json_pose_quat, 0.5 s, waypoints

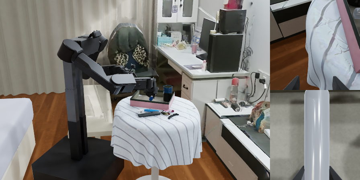R 464 161 39, -2 51 -86, 100 3 0, 23. L 274 342 92, 87 2 -50, 2 -100 -1, 35. Camera 993 -1662 788, -32 88 -34, 94 34 0
{"right": {"position": [0.464, 0.161, 0.039], "rotation": [0.193, -0.670, -0.693, -0.184], "gripper": 0.023}, "left": {"position": [0.274, 0.342, 0.092], "rotation": [0.007, -0.866, -0.007, -0.499], "gripper": 0.035}}

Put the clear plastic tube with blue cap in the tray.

{"right": {"position": [0.462, 0.164, 0.018], "rotation": [0.191, -0.668, -0.697, -0.178], "gripper": 0.000}, "left": {"position": [0.274, 0.342, 0.093], "rotation": [0.007, -0.867, -0.009, -0.498]}}
